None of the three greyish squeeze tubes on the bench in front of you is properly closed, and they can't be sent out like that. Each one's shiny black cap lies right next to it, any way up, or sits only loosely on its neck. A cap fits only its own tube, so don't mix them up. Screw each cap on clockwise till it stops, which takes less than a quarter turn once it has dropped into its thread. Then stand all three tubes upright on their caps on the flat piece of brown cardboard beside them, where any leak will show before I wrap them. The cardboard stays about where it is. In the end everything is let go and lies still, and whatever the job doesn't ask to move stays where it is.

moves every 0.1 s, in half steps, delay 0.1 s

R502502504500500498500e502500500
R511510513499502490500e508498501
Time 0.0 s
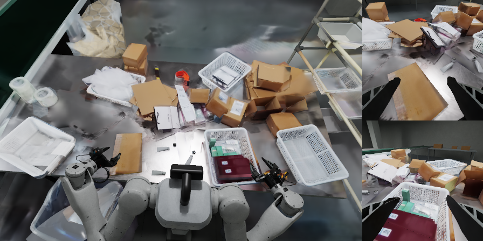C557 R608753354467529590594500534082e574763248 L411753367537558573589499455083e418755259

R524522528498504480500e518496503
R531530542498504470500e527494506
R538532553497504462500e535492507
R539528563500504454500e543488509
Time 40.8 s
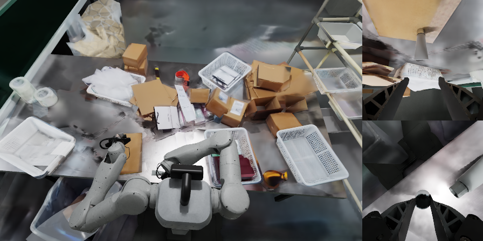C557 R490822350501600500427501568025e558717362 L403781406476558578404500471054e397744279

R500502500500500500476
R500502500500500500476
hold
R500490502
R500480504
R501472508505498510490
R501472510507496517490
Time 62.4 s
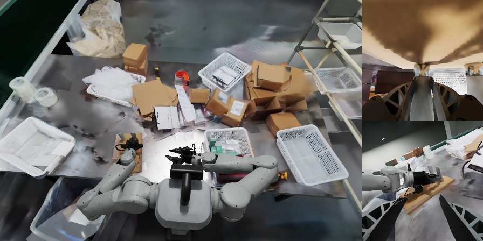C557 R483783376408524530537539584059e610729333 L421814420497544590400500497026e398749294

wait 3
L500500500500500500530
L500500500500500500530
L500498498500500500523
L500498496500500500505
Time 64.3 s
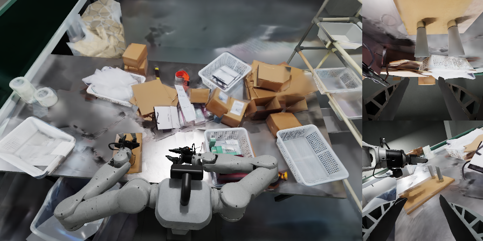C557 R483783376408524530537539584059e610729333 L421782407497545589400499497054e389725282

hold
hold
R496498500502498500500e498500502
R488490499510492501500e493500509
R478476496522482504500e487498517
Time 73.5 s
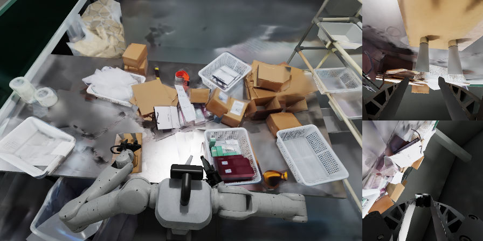C557 R536768364456493590456415472025e625724289 L423791403493552585401509487054e392733281

L554556496487492481500e521556518
L572554496484494479500e524560526
L592552497484496477500e527560534
L612546499484502479500e531560544
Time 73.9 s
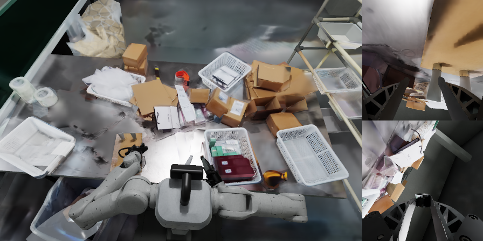C557 R536768364456493590456415472025e625724289 L438806400498564577405523478054e397746286

L630538500482508479500e534560554
L644528501483514481500e537556565
L654516498485520485500e538548573
L658506492487524489500e540542581
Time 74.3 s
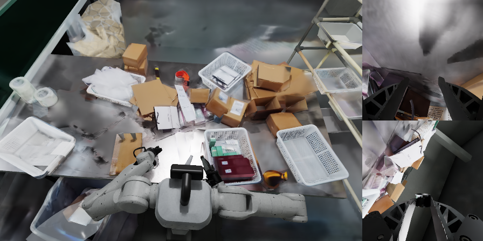C557 R536768364456493590456415472025e625724289 L467814398514574566407532483054e404756298

L657498486487528493500e543534587
L651492480490530499500e545524591
L639484477494534504500e545514595
L624484472497536508500e543504593
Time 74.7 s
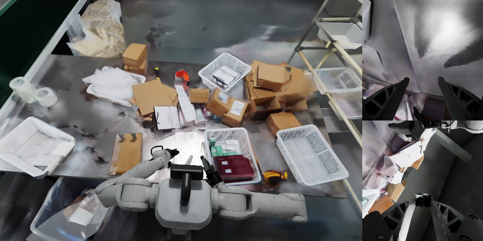C557 R536768364456493590456415472025e625724289 L498815391528580553405533500054e413762315

L604484474499534514500e543494591
L586486473501534518500e541486587
L568486475504534520500e538478581
L548490478506530522500e534474574
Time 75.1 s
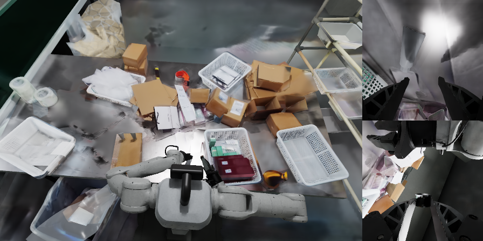C557 R536768364456493590456415472025e625724289 L515813384530584545405523520054e420761330

L535494485508526521500e531472564
L523496490508524519500e526470556
L512496495508520519500e522472546
L502498500507514517500e517476537
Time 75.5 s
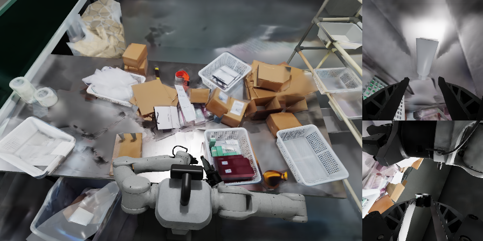C557 R536768364456493590456415472025e625724289 L521813380526586543408509539054e426756342

L502498502507510512500e512482525
L498498504505506508500e505488516
L498500504e502494506
L498500504
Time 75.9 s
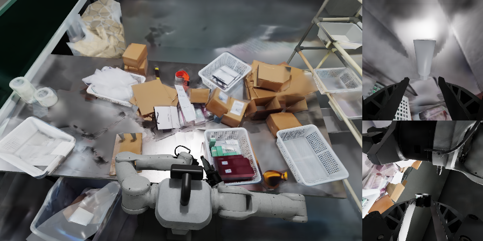C557 R536768364456493590456415472025e625724289 L522813379523587544410501545054e428753346

L496500504
L496500504
L496500504
L496500502
hold
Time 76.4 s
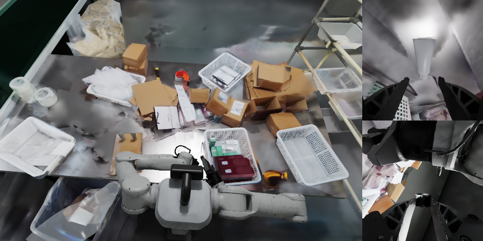C557 R536768364456493590456415472025e625724289 L522813380523587545411500545054e429753347

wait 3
L502520506e502504498
L503554514e506510494
L501564512e505514492
L498538502e504508494
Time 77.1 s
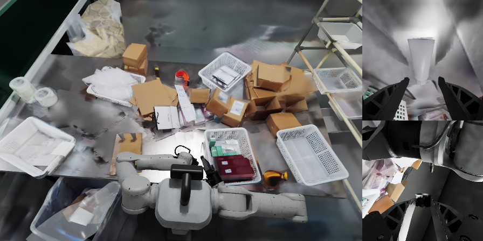C557 R536768364456493590456415472025e625724289 L522819382522586545411500545054e429753346

L502512498
L506502498
L504500498
hold
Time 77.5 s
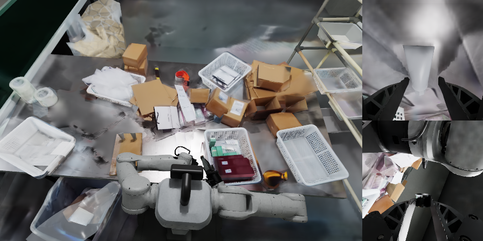C557 R536768364456493590456415472025e625724289 L522822382522587545410500545054e430754346

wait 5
L502502500500502500460
L504504500500502500460
L500504500500502500461
L500504500500502500475
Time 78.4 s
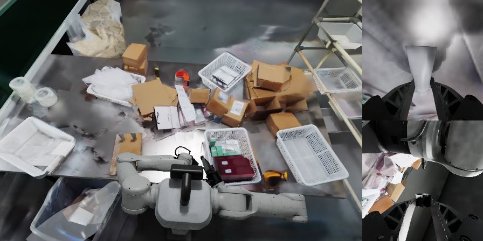C557 R536768364456493590456415472025e625724289 L523822382523587545411500545027e430754346

L496504500500500500475
L496502500500500500475
L496492498
L496480496
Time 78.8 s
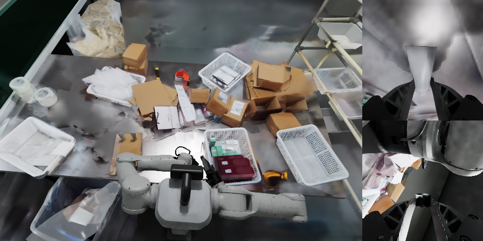C557 R536768364456493590456415472025e625724289 L523822382523586544411501546027e429754346

L502468494502508498490
L504462494504518494490
L501452490503526490490
L499444486503532488490
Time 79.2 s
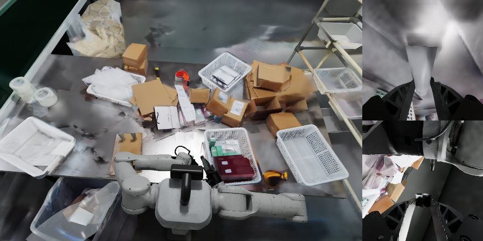C557 R536768364456493590456415472025e625724289 L523815379532585541418504556027e424750346

L499442484505534488490
L497442486505534490490
L499444482503534490490
L499442484505532488490
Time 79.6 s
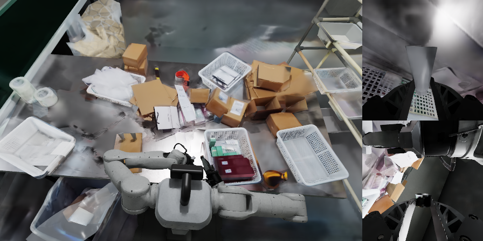C557 R536768364456493590456415472025e625724289 L524805374548582533434509574027e415742345

L499442484505532488490
L497444484505534490490
L497442484505534488490
L499442484505534488490
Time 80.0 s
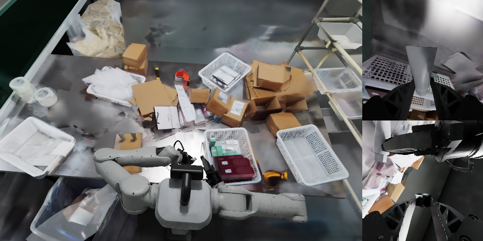C557 R536768364456493590456415472025e625724289 L525793367564575517460514590027e406733342

L499444484505532490490
L499444482505532488490
L499448484505530490490
L497456488505526492490
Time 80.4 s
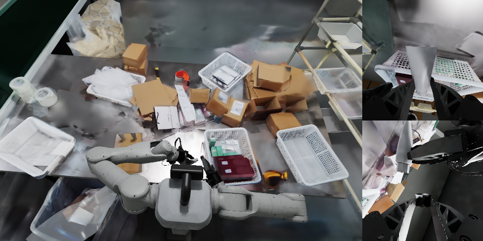C557 R536768364456493590456415472025e625724289 L526782362573569501484514598027e402726341

L499466492503520492490
L500476496504514496490
L500486502502506498490
L500494504
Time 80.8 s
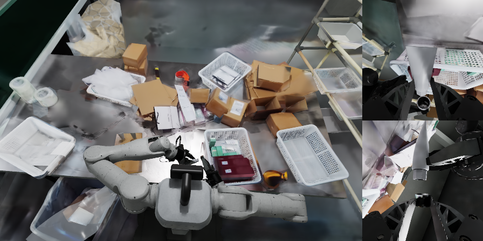C557 R536768364456493590456415472025e625724289 L526777360575566494496513599027e401723341

L498498504
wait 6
R496506498e498510500
R486516495e494526498
R484520495e492530497
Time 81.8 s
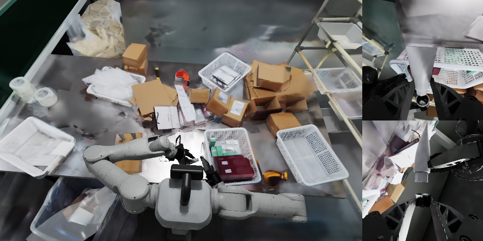C557 R535769364456493589456415472025e625725289 L526776360575565494496513599027e401723341

R494512496e496516498
hold
hold
hold
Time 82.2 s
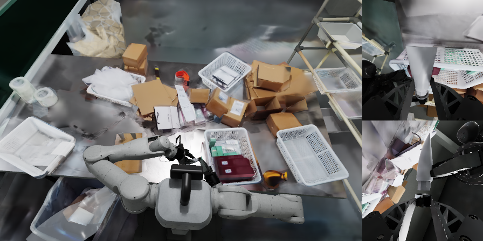C557 R533771363456493589456415472025e624728288 L526776360575565494496513599027e401723341

hold
R498498502
R496498502
R494500502
R492500501
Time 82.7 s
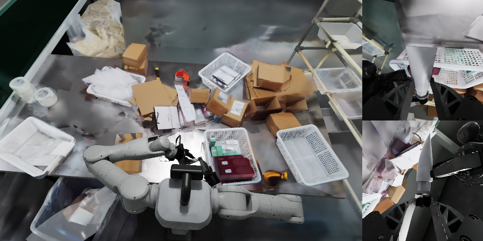C557 R533771363456493589456415472025e624729288 L526776360575565494496513599027e401723341

R492502501
R494504500
R494504498
R492504499e495512484
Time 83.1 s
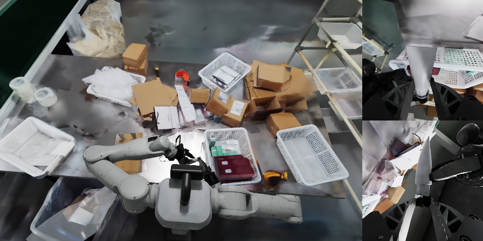C557 R531771363456493589456415472025e623731288 L525777361575566495496513599027e401723341

R492504499e495514482
R494502498
R492502499
R494502500
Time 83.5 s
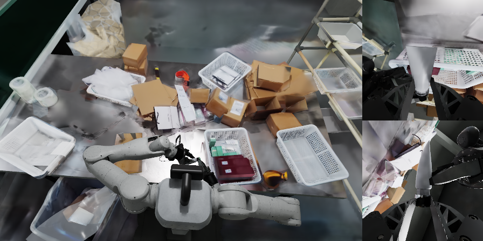C557 R530772363456493590456415472025e623733286 L525776361575565495496513599027e401723341

hold
hold
hold
R500500500500500500518
R500500500500500500518
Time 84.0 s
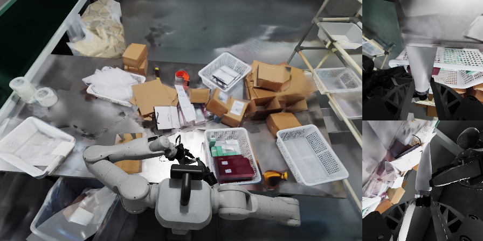C557 R530772363456493590456415472026e623732286 L525776361575565495496513599027e401723341

R498500498494486494514
R498502498485472489500
R504496502485468489500
R502492500485468489500
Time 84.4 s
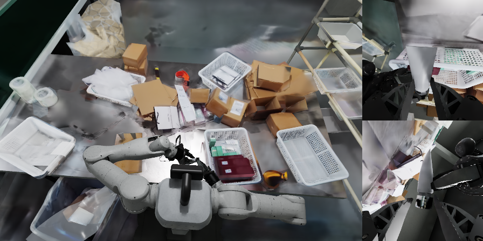C557 R529773363444502583456414473041e625724287 L526776361575565495496513599027e401723341

R502494500485468489500
R500492502487468489500
R502494504487468489500
R504494502487468489500
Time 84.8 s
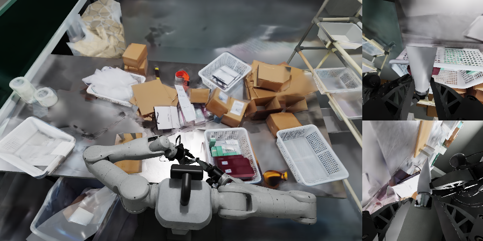C557 R528773362426517565457414473041e627709287 L526776361575565495496513599027e401723341

R506496504487468487500
R506496506485468487500
R507494508487468489500
R507494508487470489500
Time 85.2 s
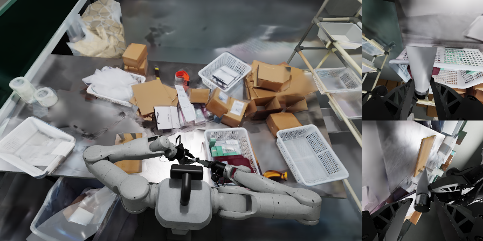C557 R529774361414530541456414472041e627705287 L526776361575565495496513599027e401723341

R505494508485470489500
R505496510487470489500
R505496512487470489500
R503496510487468489500
